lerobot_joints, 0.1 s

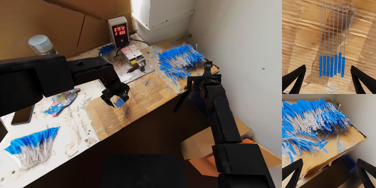R joints -6 9 0 -86 0 0 34, 610 -275 89, 84 -10 -53, -2 -99 16, 99. L joints 56 -23 -88 65 -22 -67 13, 519 136 13, -18 -19 -96, -71 71 0, 86. Torso joints 43. Base. Camera 217 25 600, 50 0 -87, 0 -100 0
{"right_j1.pos": -5.9, "right_j2.pos": 8.6, "right_j3.pos": 0.1, "right_j4.pos": -85.6, "right_j5.pos": 0.4, "right_j6.pos": -0.4, "right_j7.pos": 33.9, "right_grip.pos": 99, "left_j1.pos": 55.6, "left_j2.pos": -23.3, "left_j3.pos": -87.9, "left_j4.pos": 64.8, "left_j5.pos": -22.1, "left_j6.pos": -66.5, "left_j7.pos": 12.5, "left_grip.pos": 86, "t1.pos": 43.1, "forward.pos": 0.0, "left.pos": 0.0, "turn_left.pos": 0.0}

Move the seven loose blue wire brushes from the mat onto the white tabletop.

{"right_j1.pos": -5.9, "right_j2.pos": 8.6, "right_j3.pos": 0.1, "right_j4.pos": -85.6, "right_j5.pos": 0.4, "right_j6.pos": -0.4, "right_j7.pos": 33.9, "right_grip.pos": 99, "left_j1.pos": 55.6, "left_j2.pos": -23.3, "left_j3.pos": -87.9, "left_j4.pos": 64.8, "left_j5.pos": -22.1, "left_j6.pos": -66.5, "left_j7.pos": 12.5, "left_grip.pos": 84, "t1.pos": 43.1, "forward.pos": 0.0, "left.pos": 0.0, "turn_left.pos": 0.0}
